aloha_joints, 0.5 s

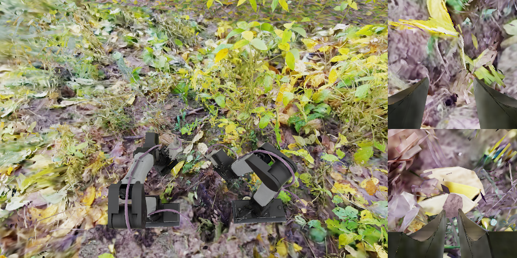R joints 38 94 22 3 8 -7, 191 -116 298, 36 11 -93, 66 -74 17, 14. L joints -3 70 34 -39 21 51, 203 185 404, 23 -38 -90, -84 -55 2, 53. Camera -177 37 1361, 53 0 -85, -4 -100 -3
[-0.045, 1.215, 0.599, -0.688, 0.373, 0.893, 0.61, 0.667, 1.647, 0.376, 0.052, 0.138, -0.116, 0.16]

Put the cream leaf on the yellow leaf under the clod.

[-0.045, 1.215, 0.599, -0.688, 0.373, 0.893, 0.61, 0.670, 1.641, 0.347, 0.076, 0.141, -0.108, 0.13]
